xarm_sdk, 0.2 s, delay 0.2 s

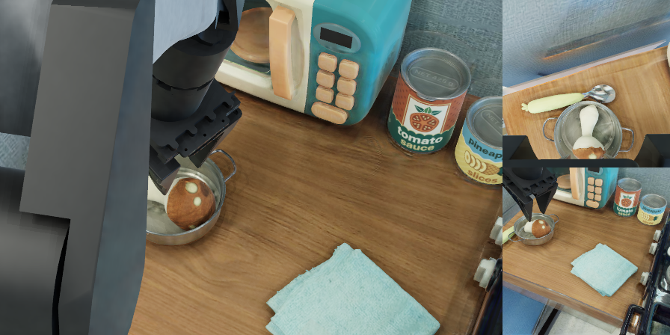R 329 122 77, 9 36 -93, 96 -28 -2, 38. Camera 2 -112 624, 53 27 -81, 45 -89 0
arm.set_servo_cartesian([329.1, 121.9, 77.0, -178.6, -21.9, 72.9])
arm.set_gripper_position(437)

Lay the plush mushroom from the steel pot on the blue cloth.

arm.set_servo_cartesian([336.4, 140.8, 60.4, -178.6, -21.6, 67.5])
arm.set_gripper_position(452)
